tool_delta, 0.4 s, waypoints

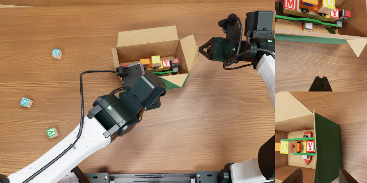R 216 676 375, -51 75 43, 85 51 11, 35. L 19 656 227, 25 79 55, 92 -38 12, 0. Camera 882, -1 94 33, 100 1 0

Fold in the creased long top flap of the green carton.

R520504513510499500501 L500500500500500500500
